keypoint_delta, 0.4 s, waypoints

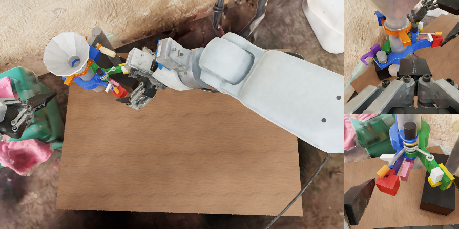R -197 705 276, -80 59 15, 19 2 98, 96. L -327 633 223, 68 42 60, 66 2 -75, 0. Camera 967, -11 96 26, 99 11 0

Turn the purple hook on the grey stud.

R500500500499500495501500504 L467515572522500463528500468
